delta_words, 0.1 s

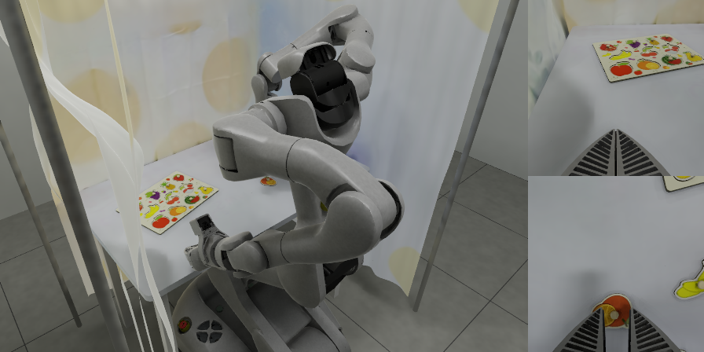R 4 841 1266, -1 100 -1, -65 1 76, 28. L -211 834 844, -49 60 63, 79 0 62, 0. Base. Camera 895, 0 56 83, 100 0 0

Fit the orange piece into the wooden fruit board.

R right 6 down 2 away 3 tipaway 0 open 1 L right 0 tipaway 0 B500500500
